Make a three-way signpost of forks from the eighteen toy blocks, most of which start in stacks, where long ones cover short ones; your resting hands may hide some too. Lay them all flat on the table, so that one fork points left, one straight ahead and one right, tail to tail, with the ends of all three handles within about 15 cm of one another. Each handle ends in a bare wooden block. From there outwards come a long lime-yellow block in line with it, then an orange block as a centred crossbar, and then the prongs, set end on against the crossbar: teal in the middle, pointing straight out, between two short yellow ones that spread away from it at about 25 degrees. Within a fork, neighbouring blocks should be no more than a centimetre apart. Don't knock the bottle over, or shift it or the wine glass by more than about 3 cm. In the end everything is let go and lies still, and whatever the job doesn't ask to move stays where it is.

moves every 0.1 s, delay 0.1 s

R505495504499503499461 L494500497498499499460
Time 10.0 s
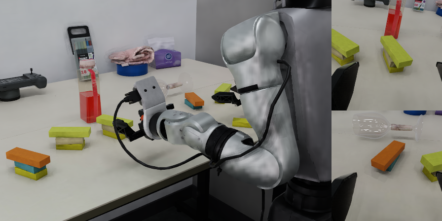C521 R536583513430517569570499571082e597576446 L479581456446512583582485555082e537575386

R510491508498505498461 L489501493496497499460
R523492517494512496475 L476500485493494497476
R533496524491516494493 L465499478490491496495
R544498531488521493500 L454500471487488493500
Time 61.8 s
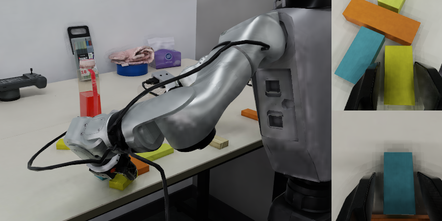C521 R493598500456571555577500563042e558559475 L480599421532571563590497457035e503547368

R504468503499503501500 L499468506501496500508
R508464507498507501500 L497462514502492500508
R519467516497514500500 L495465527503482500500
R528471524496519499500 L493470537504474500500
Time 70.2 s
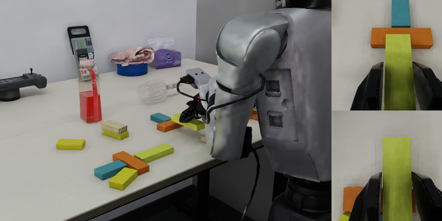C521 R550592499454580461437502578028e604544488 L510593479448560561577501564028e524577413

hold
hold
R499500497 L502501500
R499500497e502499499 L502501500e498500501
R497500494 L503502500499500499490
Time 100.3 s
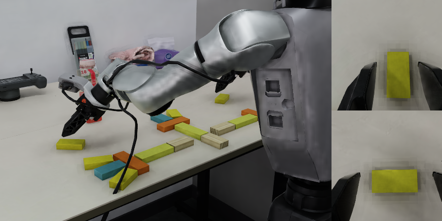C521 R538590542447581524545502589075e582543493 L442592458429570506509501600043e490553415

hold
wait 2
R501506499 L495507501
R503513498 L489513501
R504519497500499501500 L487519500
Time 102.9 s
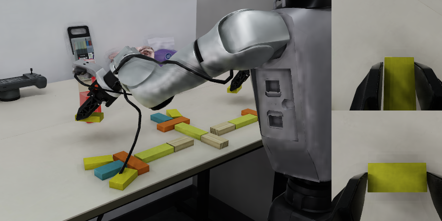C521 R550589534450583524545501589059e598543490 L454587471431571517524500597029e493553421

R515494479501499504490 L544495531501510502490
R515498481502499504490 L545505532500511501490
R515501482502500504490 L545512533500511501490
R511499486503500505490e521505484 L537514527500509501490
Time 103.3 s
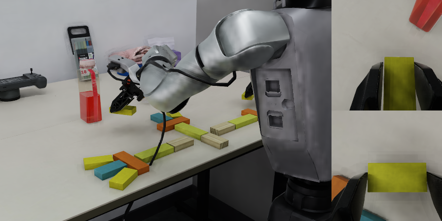C521 R558592526450584523545502589059e609544485 L471588483434570526538500593029e499557427

R508496491503499505490e516504486 L529513522500507501490
R504494498504499504490 L518511514500504501490
R503495501504500502490 L512510510500503501490
R500495503503500502490 L505506504
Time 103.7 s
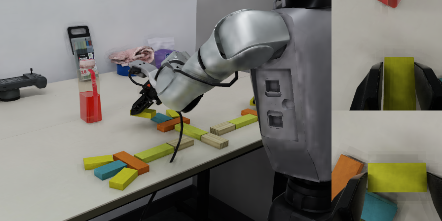C521 R561593522447582523545504589059e614545481 L479593489436570531544501590029e504558431

R500495503 L502502502
R500496503
R500496503
R500496503
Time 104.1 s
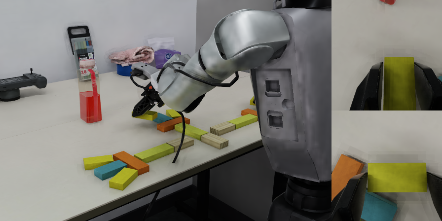C521 R561593522447581523545503589059e614545480 L480594489436570531544501590029e505558432

R500496503
R500497503
R501498502
hold
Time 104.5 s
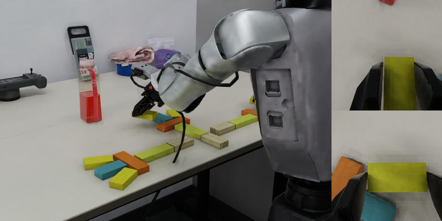C521 R561592522446581524545503589059e614545480 L480593489435570531544501590029e505558432

hold
hold
hold
R500502501 L502503505
R499505502 L503506509
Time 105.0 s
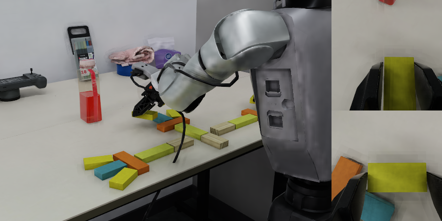C521 R561592523446581525545502589059e614545480 L480594490436570532544500590029e505558433

R499507502 L500509509500498500490
R497508501499500499490 L499509508
R498511500 L498511504
R498514499 L498512501
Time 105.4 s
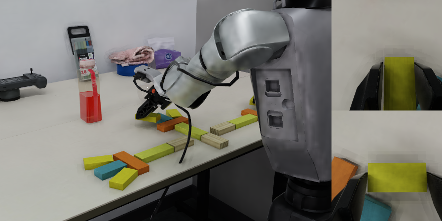C521 R561594524447581525545502589059e614546481 L481598493436571531543500590029e508558435

R499514497 L500510501
R500511496 L501509500
R499506496 L501506500
R499504497 L500503499
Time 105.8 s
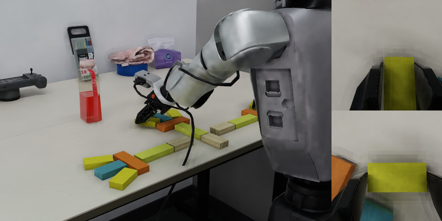C521 R561597523447581525545502589059e613548480 L482600494436570531543499590029e509558436

R498502497 L499502498
R498502497
R498502497
R498502497
R498501498
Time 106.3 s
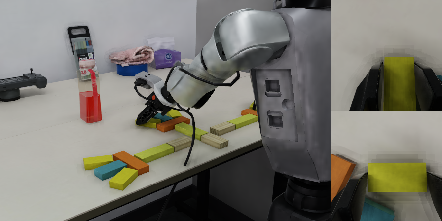C521 R561598523447581525545502589059e613548480 L482601493436570531543500590029e510558436

hold
hold
hold
R499501499500499500514 L500500501500500500514
R500501499500500500508 L500500501500500500508
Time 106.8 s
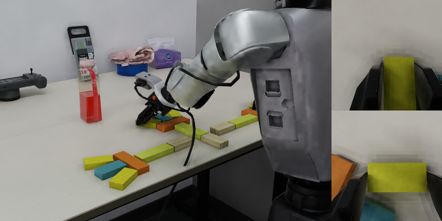C521 R561598523447581525545502589060e613548480 L482601493436570531543500590030e510558436

R500500500500500500505 L499500500499500500505
hold
hold
hold
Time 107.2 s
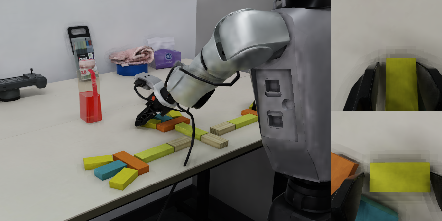C521 R561598522447581524545502589066e613548480 L481601493435570530543501590036e510558436

hold
R501498501495500503500 L500489500
R500497500489500505500 L501480500
R500496500486500507500 L499469495501502500535
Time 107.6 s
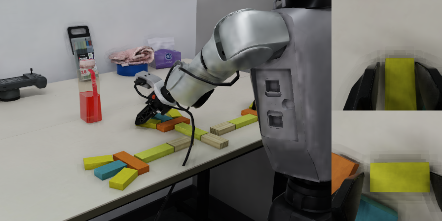C521 R561597523444581520544508589066e612548481 L482598493436570531544501590036e508558435

R501498497485500507500 L494465488502503501535
R500500494490500504500 L489462474503508503521
R498500491495500502500 L487464463504512504500
R496500489 L483473452505516505500
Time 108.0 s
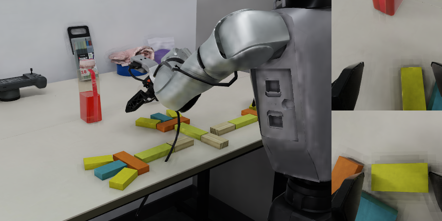C521 R561597522440579511544521587066e611547482 L477587487434567535548502588071e501558427

R496499491 L483483449506519505500
R497498495 L481490447506520504500
R498499497 L480491448506520502500e492485420
R500495501 L479491448505519500500e501473423
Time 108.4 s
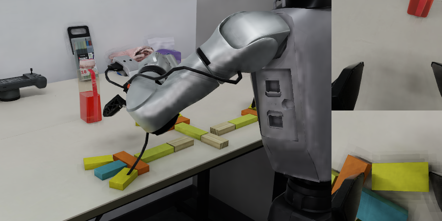C521 R560596520440579510543522587066e612547482 L468585463442563551567502574071e492555398

R501490503 L476488448505518501500
R507478506502502501505 L472485448504518501500
R512469507504504502505 L471484450503518500500
R522462513510506504500 L467481451501517500500
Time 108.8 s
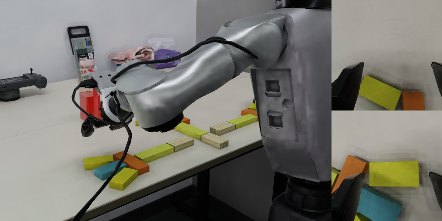C521 R563591522441580514546519587070e615544480 L462587441459567562582498557071e495542375

R530460519514508506500 L465480452500517501500
R529468523517508506500 L467480460500514502500
R523475524518506507500 L471483466498512502500
R515484519514504506500 L479488476498508502500
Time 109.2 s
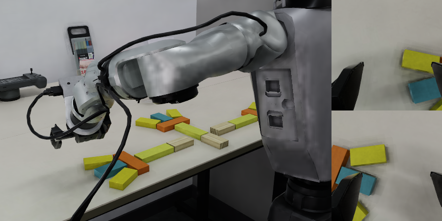C521 R575582527440574531554508584070e621539475 L453584425473569567591496540071e498532369

R512491514510503503500 L485493481497504502500
R506495508505502502500 L490495489
R504499503 L493496493
R502500501 L494496496
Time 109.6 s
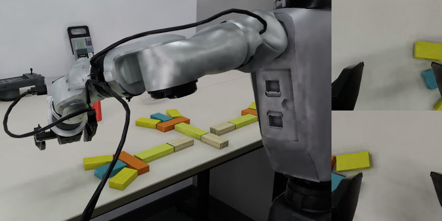C521 R578580531439569539556503583070e623539473 L451583421476570567593496537071e498531369

R502501500 L495496497
R502501500 L495496497
R502501500 L495496497
L496497498
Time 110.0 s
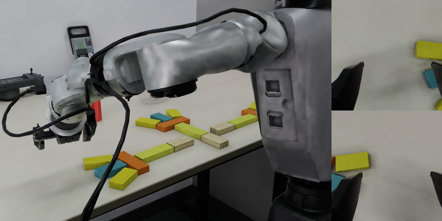C521 R578580531439569539556503583070e623539473 L450583421475570567593497537071e498531369

L497498499
hold
hold
hold
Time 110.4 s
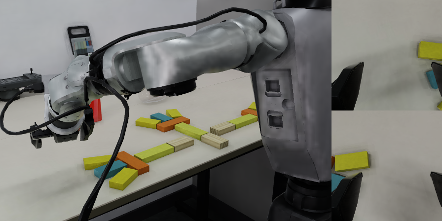C521 R579580531439569539556503583070e623539472 L450582421475570567593498537071e498530369

hold
hold
hold
hold
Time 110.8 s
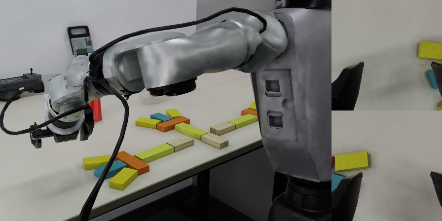C521 R579580531439569539556503583070e623539472 L449582421475570567593498537071e498530369

hold
hold
hold
hold
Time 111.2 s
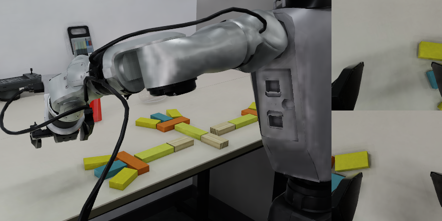C521 R579580531439569539556503583070e623539472 L449582421475570567593498537071e498530369

hold
hold
hold
hold
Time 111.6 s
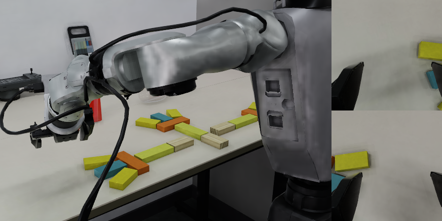C521 R579580531439569539556503583070e623539472 L449582421475570567593498537071e498530369

done
